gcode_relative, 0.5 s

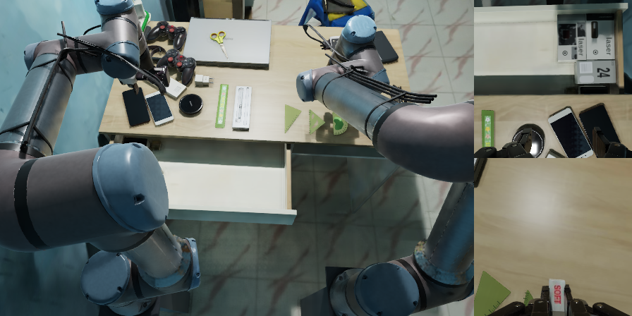R 640 -256 96, 17 3 -98, 16 -99 0, 18. L 520 300 213, 0 0 -100, 3 100 0, 72. Camera -84 -6 997, 45 4 -89, 5 -100 -2

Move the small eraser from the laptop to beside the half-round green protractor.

T1 G91 G1 X-61.0 Y-71.2 Z-32.6 A0.0 B0.1 C-6.6 S0.0
T2 G91 G1 X0.0 Y0.0 Z0.0 A0.0 B0.0 C0.0 S72.4
